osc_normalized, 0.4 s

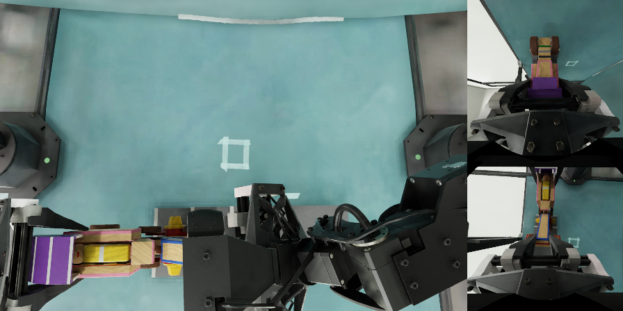R -171 13 265, -5 55 -83, 100 6 -1, 31. L -175 232 192, 3 -63 -77, 100 3 2, 63. Camera -131 8 668, 21 -1 -98, 0 -100 1

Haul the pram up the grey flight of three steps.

[0.011, -0.123, -0.081, 0.080, -0.002, 0.009, 1.00, 0.006, -0.106, -0.041, 0.075, 0.002, 0.007, 0.36]
